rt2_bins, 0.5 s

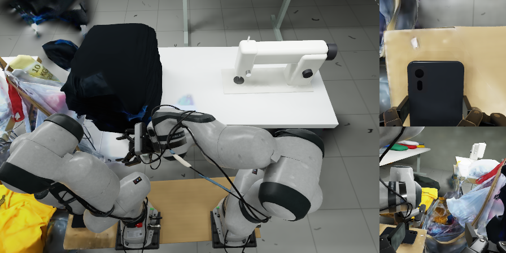R 210 274 858, -3 96 -27, 99 7 14, 89. L 48 527 519, 1 -1 -100, 1 -100 1, 77. Camera -149 -38 1696, 48 1 -88, -2 -100 -2

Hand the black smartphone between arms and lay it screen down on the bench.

0 128 128 128 128 128 128 0 128 128 124 128 128 128 150
